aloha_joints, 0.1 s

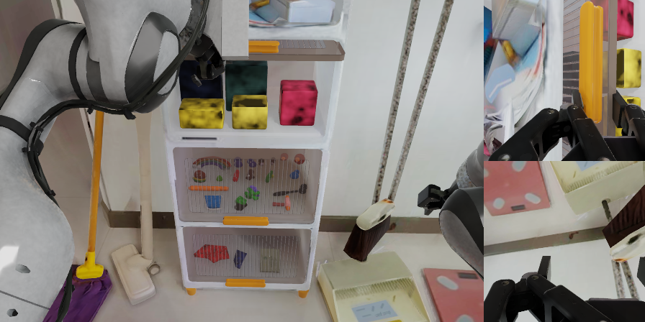R joints 7 -74 3 -153 -8 107 22, 285 -376 406, 48 -12 -87, 25 97 0, 89. L joints 10 -48 -28 -107 -25 124 -100, 368 83 718, 80 -32 -51, -54 0 -84, 34. Camera -322 33 947, 83 2 -56, 3 -100 0
[0.173, -0.832, -0.484, -1.870, -0.429, 2.167, -1.751, 0.38, 0.114, -1.288, 0.054, -2.671, -0.146, 1.871, 0.376, 1.00]

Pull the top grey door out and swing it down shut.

[0.122, -0.957, -0.453, -1.915, -0.438, 2.091, -1.778, 0.00, 0.114, -1.288, 0.054, -2.671, -0.146, 1.871, 0.376, 1.00]
